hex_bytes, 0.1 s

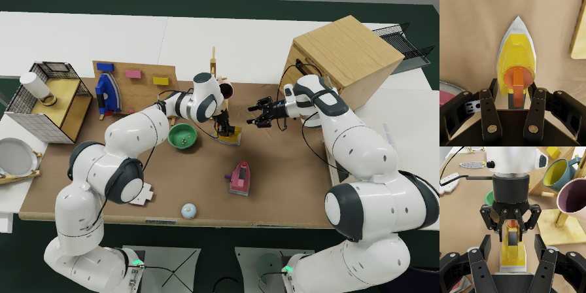R 134 839 607, -85 50 13, 15 0 99, 64. L 44 970 615, 29 96 -6, 13 2 99, 50. Camera 1046, 1 88 48, 100 -1 0

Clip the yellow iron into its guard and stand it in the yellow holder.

8008008008008008004597FD8057FE8008008006C6
